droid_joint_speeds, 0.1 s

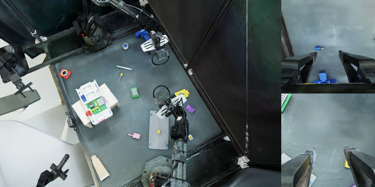R joints -40 -13 41 46 29 -89, 187 -123 149, 11 69 -72, 95 14 29, 39. L joints 41 14 8 2 65 42, 278 168 90, 5 -2 -100, -100 4 -5, 48. Camera -40 -298 1037, 13 27 -95, 90 -44 0

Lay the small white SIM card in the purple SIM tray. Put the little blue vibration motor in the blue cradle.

[-0.24, -0.01, 0.02, -0.30, 0.20, 0.08, 0.35, 0.11, 0.16, -0.06, 0.00, -0.06, 0.12, 0.18]
